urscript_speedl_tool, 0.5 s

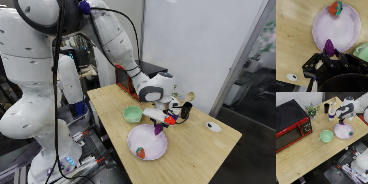R 128 514 447, 0 100 0, -83 0 56, 45. Camera 606, 0 51 86, 100 0 0

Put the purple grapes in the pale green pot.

speedl(in_tool([-0.038, 0.111, -0.030, 0.00, 0.00, 0.00]), a=5)
rq_move(239)
